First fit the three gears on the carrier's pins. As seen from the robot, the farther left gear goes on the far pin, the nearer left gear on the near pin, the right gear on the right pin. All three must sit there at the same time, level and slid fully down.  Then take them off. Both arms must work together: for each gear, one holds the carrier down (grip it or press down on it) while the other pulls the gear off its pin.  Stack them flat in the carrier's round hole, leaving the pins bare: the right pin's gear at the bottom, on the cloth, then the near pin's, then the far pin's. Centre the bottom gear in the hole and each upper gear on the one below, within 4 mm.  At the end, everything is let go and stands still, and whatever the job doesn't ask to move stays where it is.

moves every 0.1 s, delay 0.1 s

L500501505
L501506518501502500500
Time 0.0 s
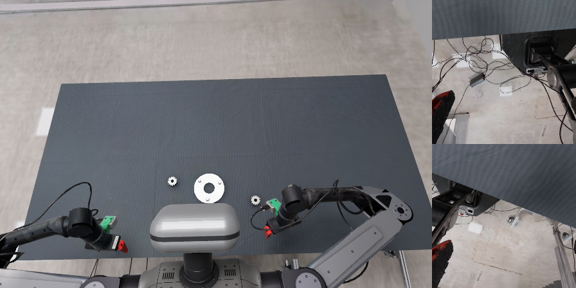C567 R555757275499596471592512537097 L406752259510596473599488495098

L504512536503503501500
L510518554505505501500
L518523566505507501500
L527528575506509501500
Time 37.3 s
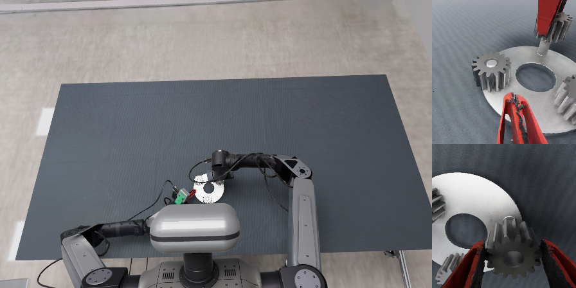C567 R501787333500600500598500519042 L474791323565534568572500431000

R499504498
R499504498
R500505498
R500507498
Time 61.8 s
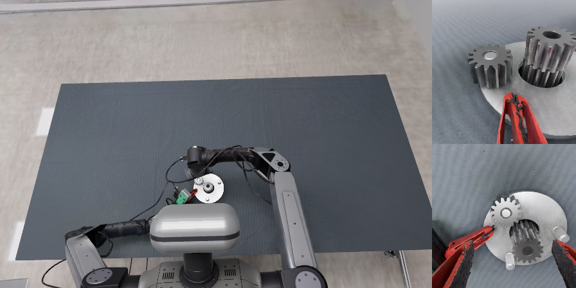C567 R479776334498600504593500536061 L475796325566530569572502430000

L496511496496499501500
L496511496496499501500
L496511496496498501500
L496511496496498500500
L496511495496499500500
L496511495496499501500
L496511496497499501500
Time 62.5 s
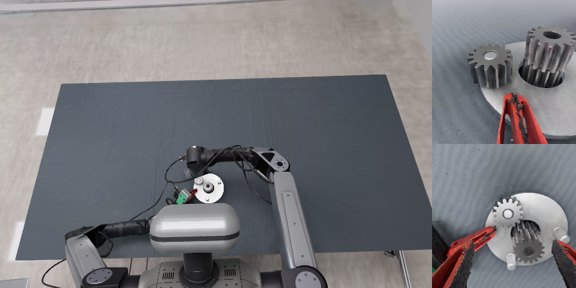C567 R478775334498600504593500536061 L475796325566530569572502430000

L496511496496499501500
R499504500 L496511496496499501500
R499508500 L496511496496499501500
R499513499 L496511496496499501500
R499517498 L496511496496499501500
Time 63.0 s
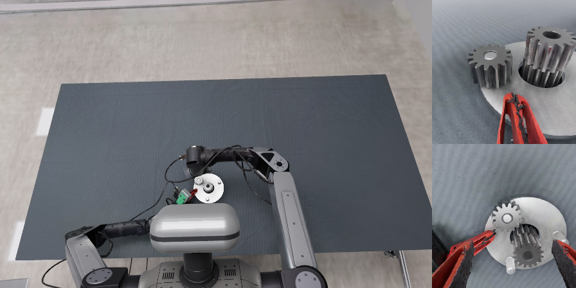C567 R478776335498600506593500536061 L475796325566530569572502430000

R499513497 L496511496496499501500
R499512498 L496511496496499501500
R498513499 L496511496496499501500
R499511498 L496511496496499501500
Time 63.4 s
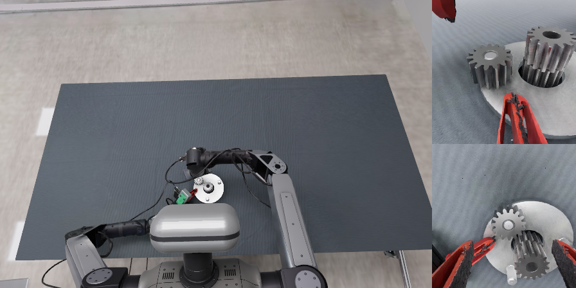C567 R477781335498600506593500536061 L475796325566530569572503430000

R499512497 L496511496496499500500
R499514498 L496511496496499500500
R499513497 L496511496496499501500
R499513496499500500496 L496511496497499501500
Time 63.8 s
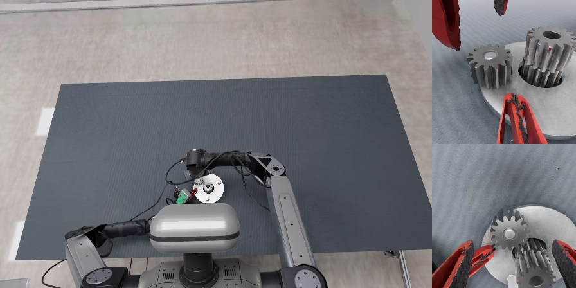C567 R477785335498600506593500536061 L475796325566530569572502430000

R499514498 L495511496496499501500
R500512498 L496511496496499501500
R500512497 L496511496496499501500
R500514498 L496511496496499501500
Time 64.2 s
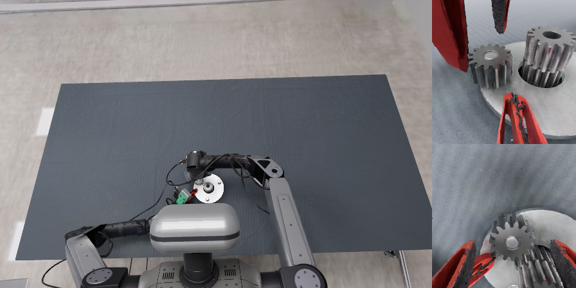C567 R477790335498600506593500536058 L475796325566530569572502430000

R500512497 L496511496496499501500
R500510497 L496511496496499501500
R499508498 L496511496496499501500
R500508498 L496511496496498501500
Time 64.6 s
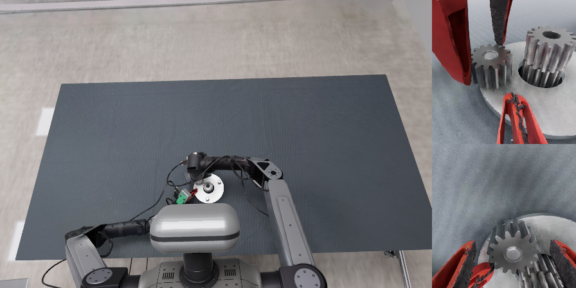C567 R477793335498600506593500536058 L475796325566530569571502430000

R500507497 L495511496496498501500
R500504498500500500467 L496511495496499500500
R500502498500500500467 L496511495496499500500
R500502497499500500480 L495511496496499501500
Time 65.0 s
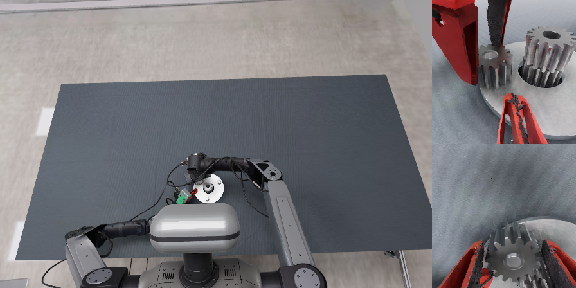C567 R477795335498600506593500536043 L475796325566530569572502430000

R500502497499500500484 L496511496497499501500
R500502497499500500483 L496511496496499501500
R500502498499500500483 L495511496497499501500
R500499499 L495511496496499501500
R500496501 L496511496496499501500
R500489502 L495511496496499501500
R500484501 L495511496496499501500
R500479501 L496511496496499501500
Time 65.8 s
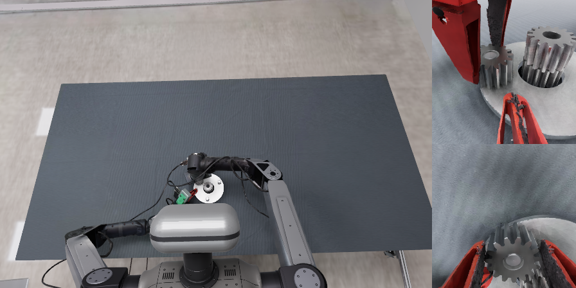C567 R477794335498600505593500536042 L475796325566530569572502430000

R499475501 L495511496496499501500
R499477501 L495511496496498501500
R500479501 L495511496496498501500
R503482501501502500490 L496511496496499501500
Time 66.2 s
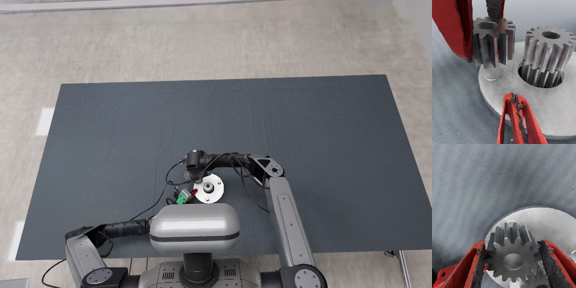C567 R476787334498600504593501537042 L475796325566530569571502430000

R506483500502504500490 L496511495496499501500
R509488499501505500490 L495511496496499501500
R510491498501504500490 L495511496496499501500
R509493498501503499490 L495511496496498501500
